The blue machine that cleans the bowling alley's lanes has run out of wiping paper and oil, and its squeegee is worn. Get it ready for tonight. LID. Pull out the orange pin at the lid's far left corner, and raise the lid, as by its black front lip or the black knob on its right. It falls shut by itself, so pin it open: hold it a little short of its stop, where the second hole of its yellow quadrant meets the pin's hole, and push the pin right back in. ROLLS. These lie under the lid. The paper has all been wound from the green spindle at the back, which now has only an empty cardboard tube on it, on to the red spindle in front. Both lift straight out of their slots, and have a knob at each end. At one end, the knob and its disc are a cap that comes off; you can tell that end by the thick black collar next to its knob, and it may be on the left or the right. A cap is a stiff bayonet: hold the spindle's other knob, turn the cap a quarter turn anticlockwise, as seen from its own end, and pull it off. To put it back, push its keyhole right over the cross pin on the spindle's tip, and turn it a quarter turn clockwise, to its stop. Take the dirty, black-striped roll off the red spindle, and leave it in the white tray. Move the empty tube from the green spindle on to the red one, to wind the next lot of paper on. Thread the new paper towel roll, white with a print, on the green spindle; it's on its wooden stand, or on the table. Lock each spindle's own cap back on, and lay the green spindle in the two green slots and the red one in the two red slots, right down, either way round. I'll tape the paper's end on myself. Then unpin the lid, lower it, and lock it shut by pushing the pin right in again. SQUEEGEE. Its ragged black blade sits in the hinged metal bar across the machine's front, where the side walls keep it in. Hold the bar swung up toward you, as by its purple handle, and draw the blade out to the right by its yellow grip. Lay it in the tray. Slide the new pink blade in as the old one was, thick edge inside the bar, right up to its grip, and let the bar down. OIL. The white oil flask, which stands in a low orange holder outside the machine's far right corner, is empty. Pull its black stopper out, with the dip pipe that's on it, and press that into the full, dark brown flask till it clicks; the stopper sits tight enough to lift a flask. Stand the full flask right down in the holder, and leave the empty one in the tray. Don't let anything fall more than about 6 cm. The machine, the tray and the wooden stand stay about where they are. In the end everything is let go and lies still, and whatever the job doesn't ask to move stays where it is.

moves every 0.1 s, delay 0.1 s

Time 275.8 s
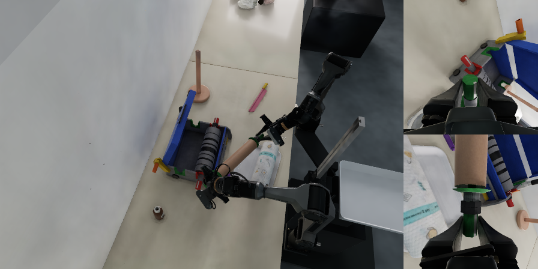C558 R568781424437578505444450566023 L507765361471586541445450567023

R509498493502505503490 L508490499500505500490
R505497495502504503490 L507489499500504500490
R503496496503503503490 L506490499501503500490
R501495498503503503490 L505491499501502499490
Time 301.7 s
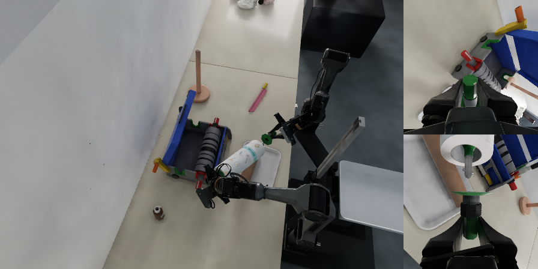C558 R582783430435576508449449569023 L509763361475586544450450571023

hold
hold
R499500498500501499490
R497501497500502498490
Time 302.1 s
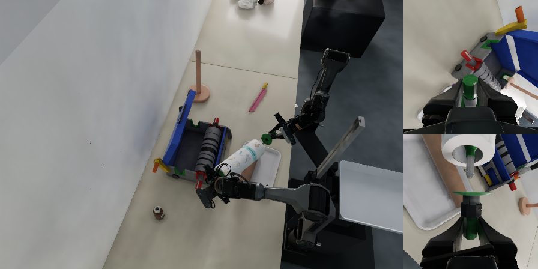C558 R582783430435576508449449569023 L509763361475586544450450571023

R496503497501503498490
R497504497501504497490
R498504496501504496490
R498504497501504496490
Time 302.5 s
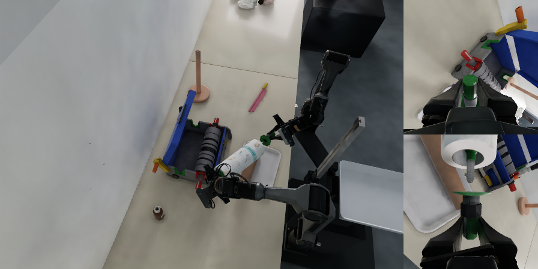C558 R580783428436577510449448569023 L509763361475586544450450571023

R499503499501503497490
R500503500500503498490
R501502501
R502502501
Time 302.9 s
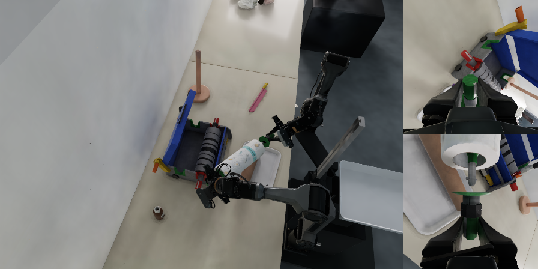C558 R579784427438578513449448569023 L509763361475586544450450571023

R502502502
R501501501
R501501501
hold
